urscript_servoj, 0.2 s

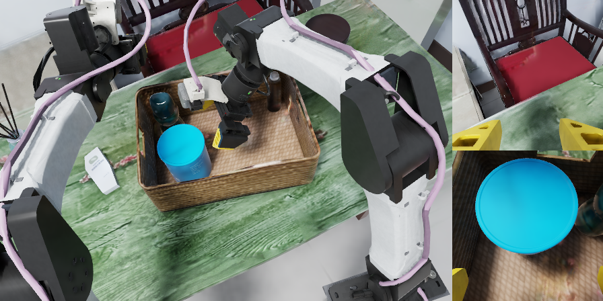R joints 16 115 98 -62 -39 -73, 378 -15 154, -3 64 -77, 100 5 1, 94. L joints -11 109 93 -9 6 3, 559 101 253, 85 -28 -44, -32 -95 -1, 42. Camera -6 -1 710, 49 -4 -87, -28 -95 -11
servoj([0.2793, 2.0090, 1.7184, -1.0880, -0.6732, -1.2729]) # right
rq_move(2) # right
servoj([-0.1950, 1.9105, 1.6152, -0.1652, 0.1120, 0.0598]) # left
rq_move(142) # left

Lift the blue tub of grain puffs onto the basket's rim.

servoj([0.3337, 2.0334, 1.6128, -0.8825, -0.6645, -1.1943]) # right
rq_move(0) # right
rq_move(141) # left
